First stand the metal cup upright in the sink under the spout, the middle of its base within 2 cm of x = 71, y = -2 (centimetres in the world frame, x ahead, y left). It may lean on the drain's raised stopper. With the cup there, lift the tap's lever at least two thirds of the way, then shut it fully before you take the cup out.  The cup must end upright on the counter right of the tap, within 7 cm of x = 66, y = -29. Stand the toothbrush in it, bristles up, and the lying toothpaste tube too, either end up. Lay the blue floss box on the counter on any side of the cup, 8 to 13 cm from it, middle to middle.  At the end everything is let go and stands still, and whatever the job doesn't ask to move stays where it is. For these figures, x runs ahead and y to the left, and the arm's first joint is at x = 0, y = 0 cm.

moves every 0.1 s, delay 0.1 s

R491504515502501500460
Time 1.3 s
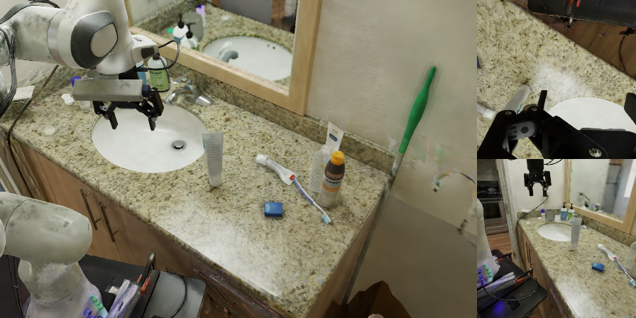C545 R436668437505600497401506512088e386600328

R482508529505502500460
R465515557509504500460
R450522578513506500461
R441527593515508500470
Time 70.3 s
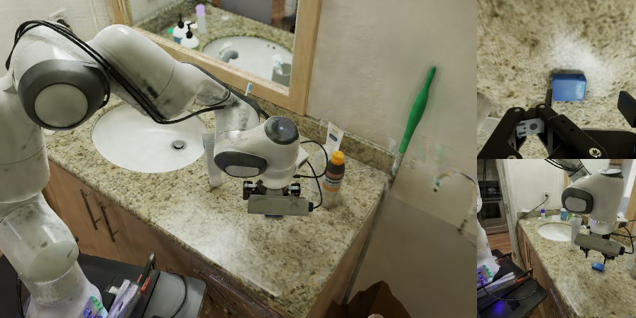C545 R516729430499597523400498506076e425596389

R513498511503499498500
R512498510503500498500
R511499509503499498500
R511500509503499498500
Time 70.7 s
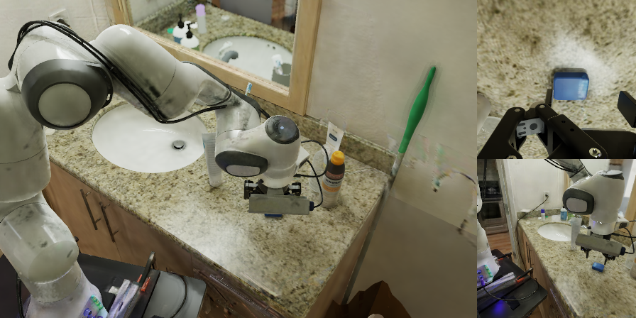C545 R517729430500597523400498506076e425596390

R510500509502499498500
R509501507
R507502505
R504503504
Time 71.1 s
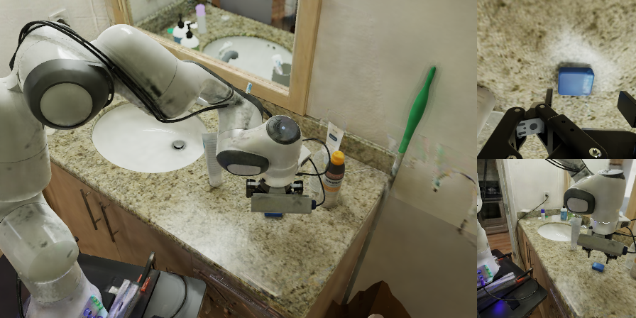C545 R519728432501597525400500505076e426597390

R502502502
hold
hold
hold
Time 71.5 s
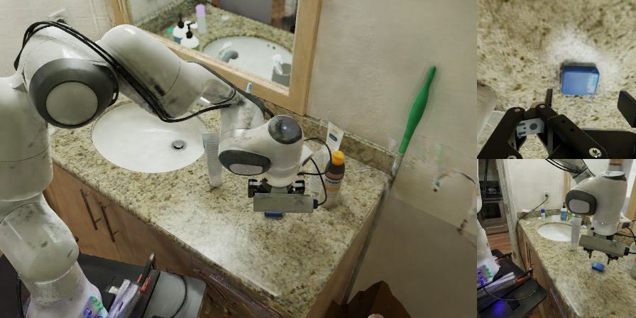C545 R520729433501597525400500505076e427597391

R499499499
R499499499
R499499499
R499499499
R499499499
R499499499
R499499499
R499499499
R499499499
R498499500
R498499500
R498499500
R498499500
R498499499
R499509502501501501500
R499520504501502501500
R500530506
R501539506499501500500
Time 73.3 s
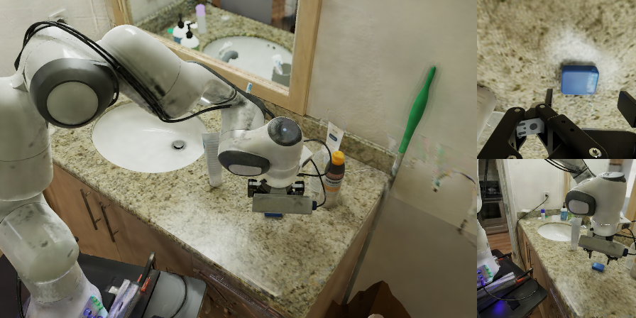C545 R519730433501596527400499507076e427598392

R502534505
R503526503
R505516502
R506508502
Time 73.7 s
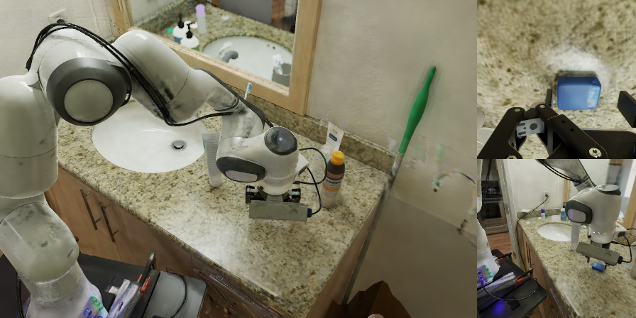C545 R518738434501597525400499508076e430600396

R506506503501499499460
R506506503501499499460
R506506503501499499460
R505506502500499500460
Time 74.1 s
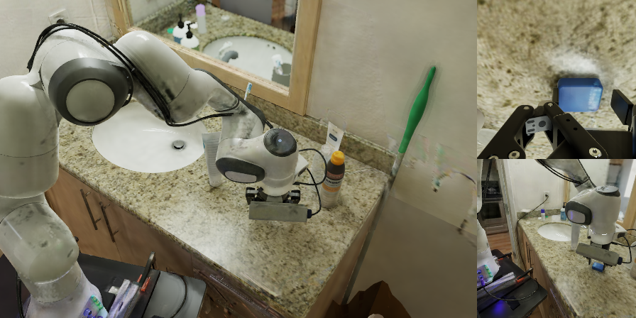C545 R519739434502597526400500508059e431601396

R505504501500499500460
R504502501500499500460
R504502501500499500460
R503502501500499500460
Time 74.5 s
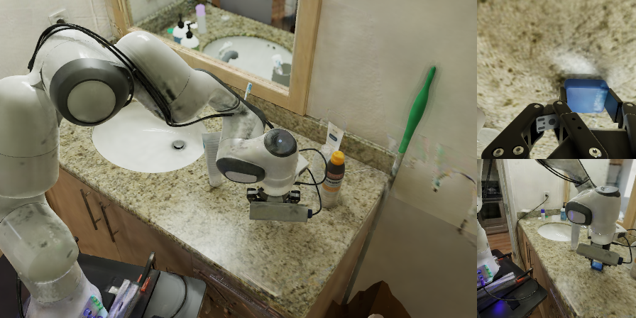C545 R519739434502597526400500508048e431601396

R503502501
R503502501
R503502501
R503502501
R503502500
R502502500
R501502500
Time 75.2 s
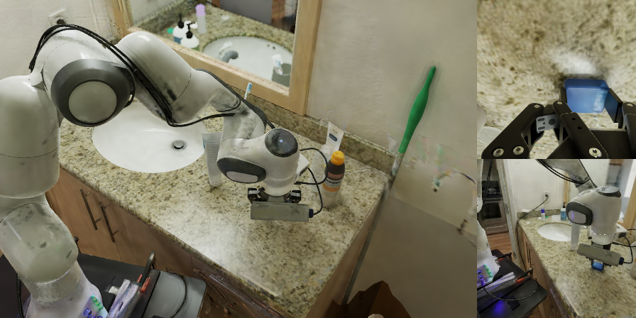C545 R520739435502596526400500508048e431601396

R500502499
R499502499
R499502499
R498502499
R498487503
R497473508499498501490
R493461528499495501490
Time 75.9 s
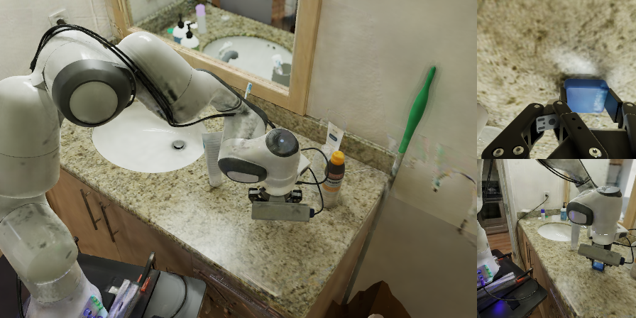C545 R520738435502597526400501507048e431601396

R488451548500493501490
R480458576501489501490
R475469595501485501490
R473480599500484500490
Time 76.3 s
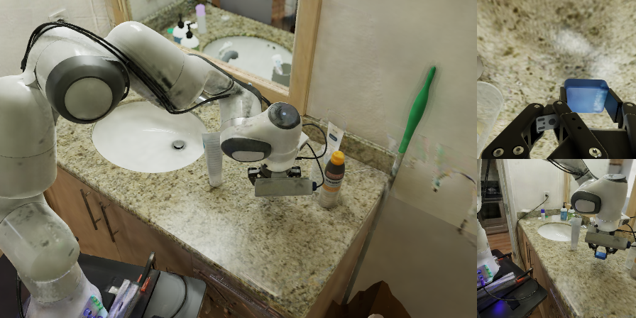C545 R518729450499596527400500496048e429600397

R477488596498485500490
R484497583498487500490
R489502574497489500490
R495515553497492500490
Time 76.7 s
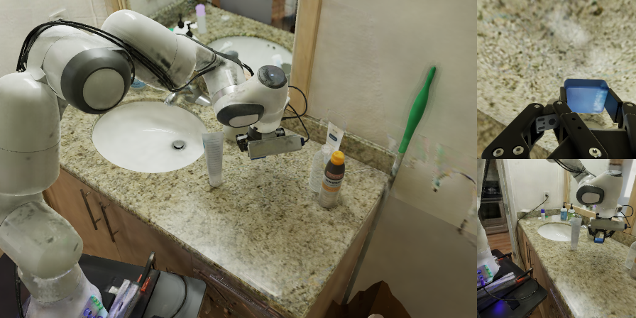C545 R510726480495596528403501478048e428604405

R499525538497495500490
R502531518
R504532505
R506522500499502499490
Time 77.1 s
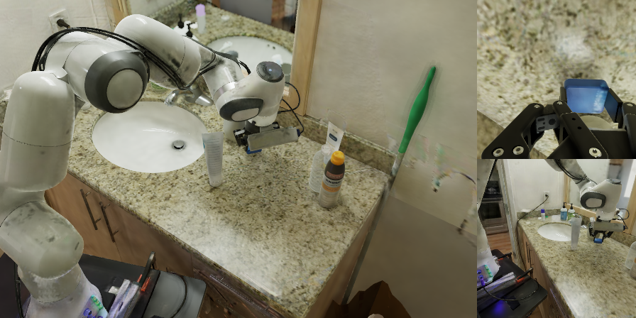C545 R508734490492596525404499471048e431610413

R506511500
R505501502
R503500502
R502500502
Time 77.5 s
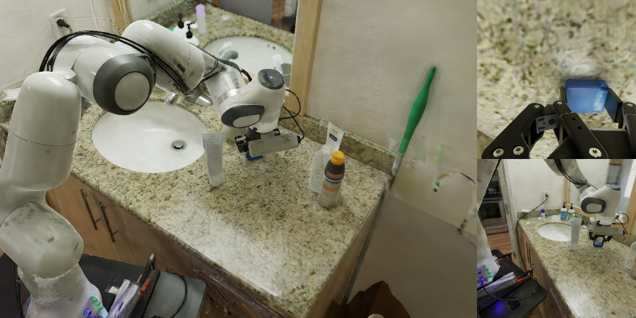C545 R509739490492597524404499472048e433613415

R502500502
R502501502501501499520
R501501502501501499520
R501501501501501500520
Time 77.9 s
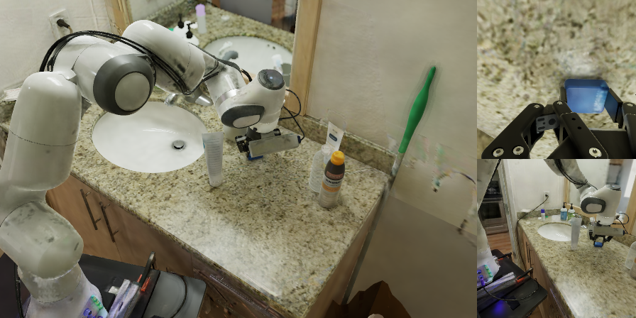C545 R509739490493597525404500473051e433613415

R500500501501500500514
R501481498501500500505
R502463495
R505440487
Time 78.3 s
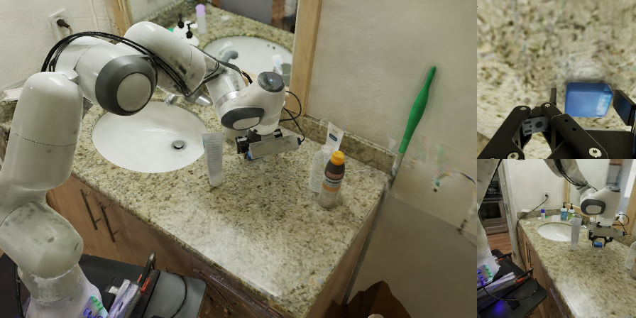C545 R510739490493597525404501473068e433613414

R506422476
R506424469
R504433466497500502500
R498459473496500502500
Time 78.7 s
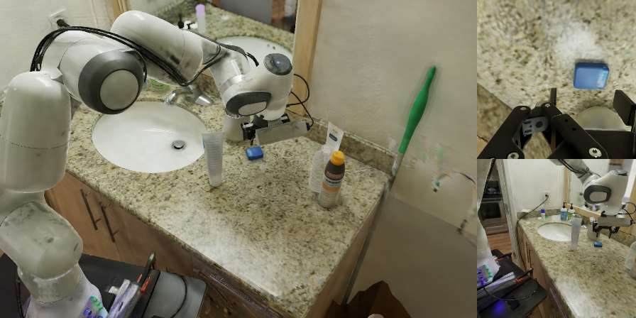C545 R515722487495596529404503473068e431607409

R493481481496501502500
R491495486496501502500
R490501488495501502500
R490500488495501502500
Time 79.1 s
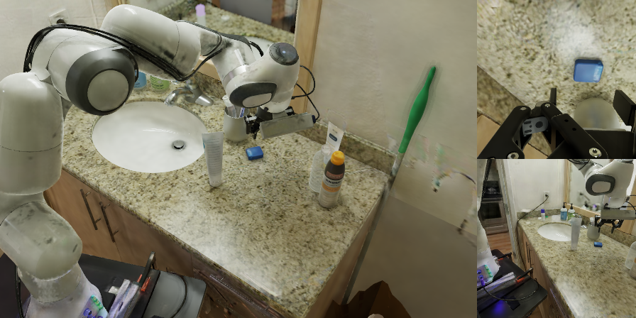C545 R516714484494596529404503472068e429604405

R491498489496501501500
R492497490496501501500
R492497490496501501500
R492496492496501501500
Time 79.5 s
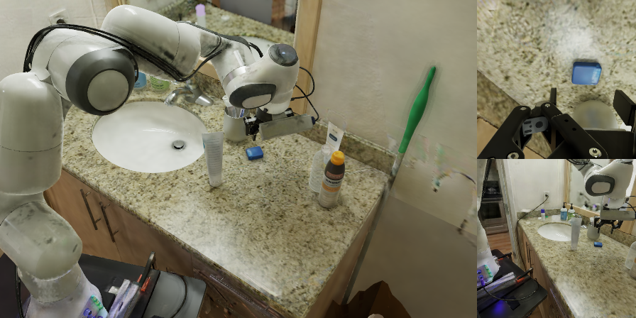C545 R515715483494596528404502472068e429604405

R493495494
R495495495
R498497497
R499499498
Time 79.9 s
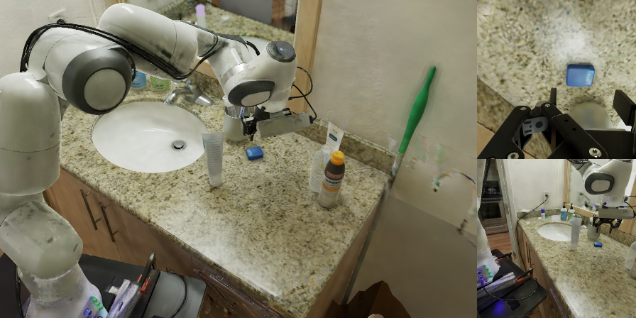C545 R514714482493597525404500473068e428603404

hold
hold
hold
hold
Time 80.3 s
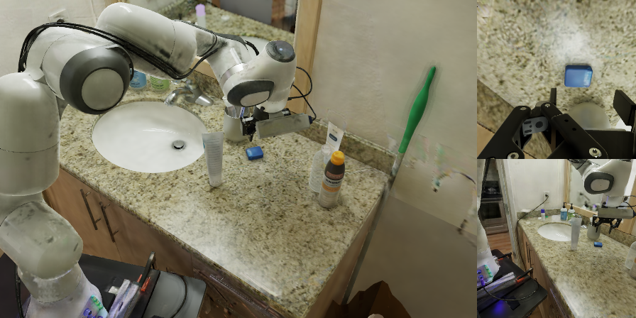C545 R513714481493597525404500473068e427602404

R502500501
R502500501
R502500501
R502500501
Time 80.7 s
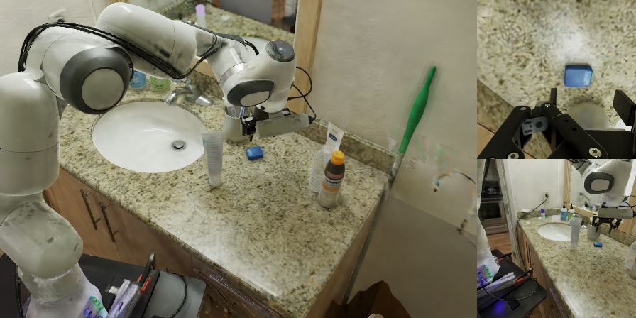C545 R513714481493597525404500473068e427602404

R502500501
R502500501
R502500501
R502500501
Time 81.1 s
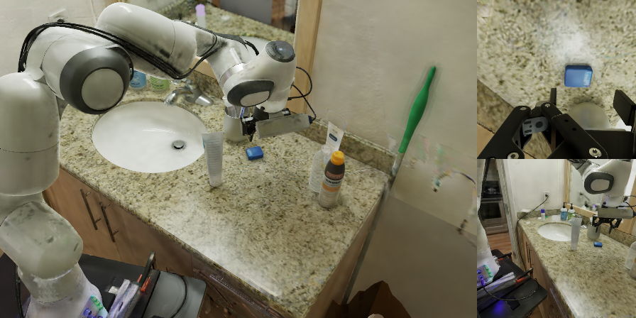C545 R513714481493597525404500473068e427602404

R502500501
R502500501
R502500501
R502500501
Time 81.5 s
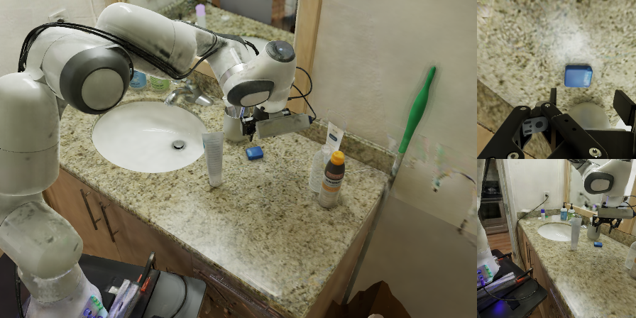C545 R513714481493597525404500473068e427602404

done
